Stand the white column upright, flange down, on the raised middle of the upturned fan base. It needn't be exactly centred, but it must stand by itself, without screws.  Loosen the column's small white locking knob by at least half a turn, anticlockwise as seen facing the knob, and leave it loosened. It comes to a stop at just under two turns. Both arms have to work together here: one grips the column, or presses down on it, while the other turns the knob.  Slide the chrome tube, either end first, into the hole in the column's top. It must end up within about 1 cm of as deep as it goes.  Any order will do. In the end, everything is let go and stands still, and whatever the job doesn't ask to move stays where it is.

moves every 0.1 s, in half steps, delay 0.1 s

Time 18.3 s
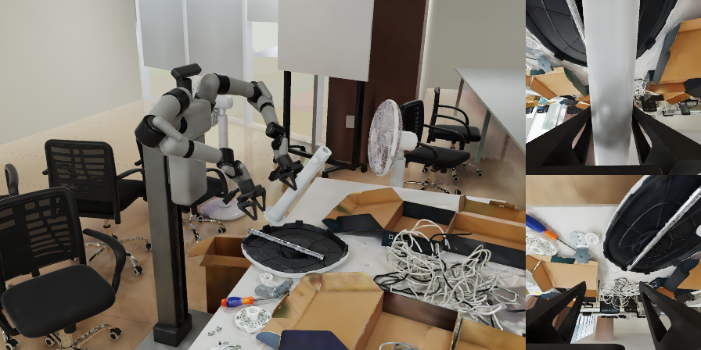C520 R496688654540591485535500594083e413599616 L536679697550576458564500577051e490600793

R488524575500508500500e541526505 L515470500481502477490
R492518568500506500500 L515468500481504477490
R498516566499508497492 L510478502484504481490
R488522575500510500492 L509484504482504480490
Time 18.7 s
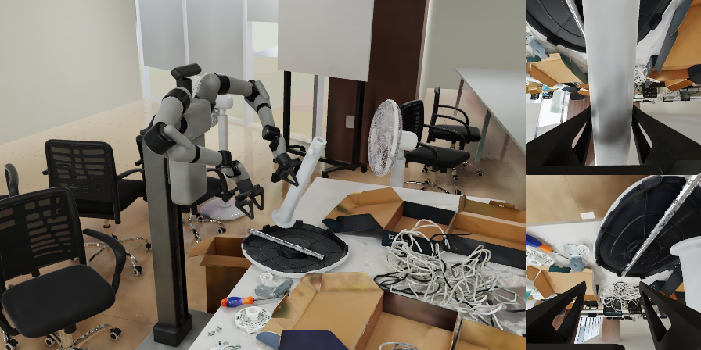C520 R494693666539590482542500591081e419605617 L539674698559563449566500575051e487599796

R479526580504508501500 L506484500481504482490
R488520575504508500500e549544517 L507486503481504482490
R486524574502508501500e553546523 L510486502480504481490
R488522568499508502500 L512488503481502482490
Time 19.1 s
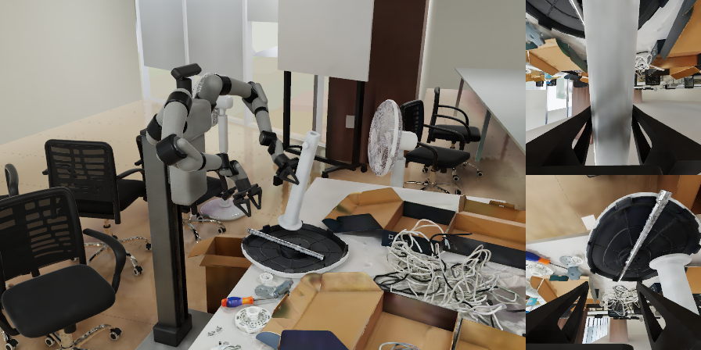C520 R491698680537591480548499588075e427616619 L539672697564548439569501573051e485602799

R490518569500508500492 L512490507484502481490
R483526571502508501492 L509488504482504480490
R484524567502508501500 L507490503483504483490
R489514543e538520528 L504494501489502489490
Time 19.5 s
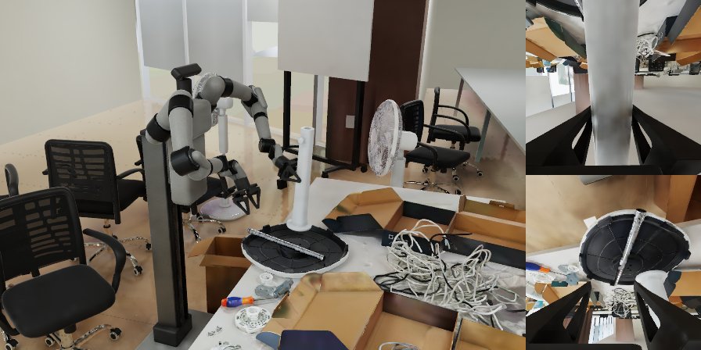C520 R489702692536590477554500584067e436626625 L541670698568531433570500571051e485605800

R490510535500504500500e539506526 L501494498495502496490e506490490
R499508530 L503490497e507482488
R499506534500504500500 L506482491
R491508529 L507480492
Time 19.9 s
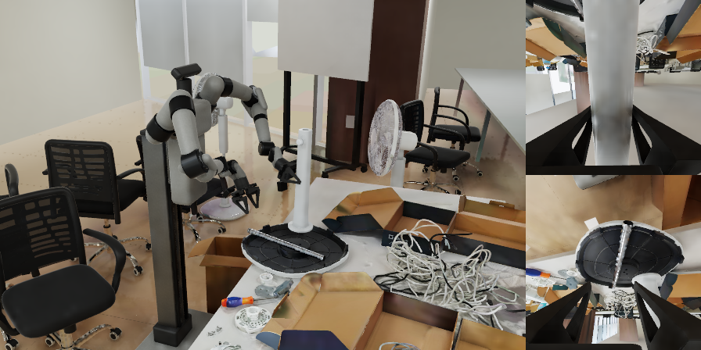C520 R488704699536590476557499582067e443630630 L541672700568529433570500571051e485605799

R491510522e526502521 L504486495
R493508519499502502500e529494520 L504486495
R498502516 L504486495
R500502517501502498500 L503490497e505484487
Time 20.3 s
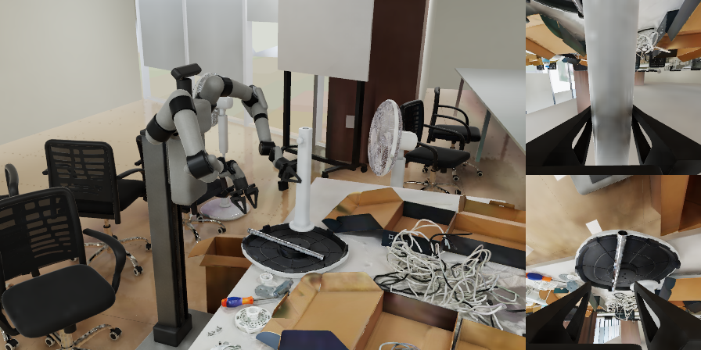C520 R487706703534591476558500581067e447632633 L542671700568528433570499571051e485605798

R495506513 L503492497e506482485
R493506512e525492518 L506488496
R492504510e522488515 L504486495
R502498505 L503490497
